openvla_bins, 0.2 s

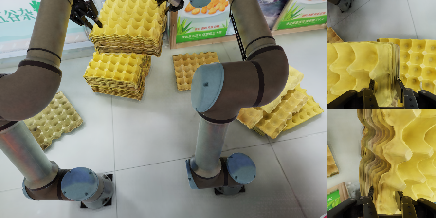R -7 -467 897, -45 16 88, -87 -32 -39, 40. L -296 -363 840, 51 48 72, -85 18 49, 41. Camera 962, -1 -50 -87

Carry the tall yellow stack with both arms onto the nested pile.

120 131 130 128 128 129 2 119 130 131 130 129 129 5
